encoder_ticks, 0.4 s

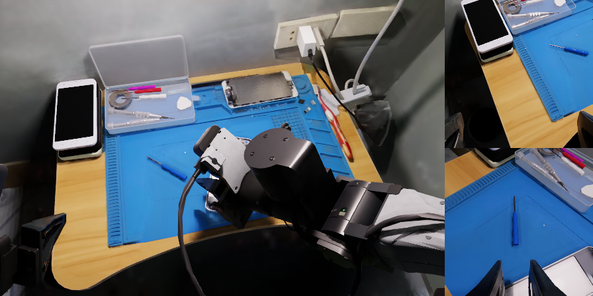R joints 52 85 34 14 -4 -3, 232 6 80, 44 67 -60, 84 -54 1, 23. L joints -45 27 38 -60 -20 -22, 160 236 162, 68 -18 -71, -26 -97 0, 95. Camera 53 2 548, 44 -4 -90, -4 -100 3
2638,3016,2440,2202,2004,2011,23,1540,2357,2477,1366,1815,1799,95

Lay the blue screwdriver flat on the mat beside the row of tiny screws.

2626,2880,2443,2071,1992,2005,24,1540,2357,2477,1366,1815,1799,95
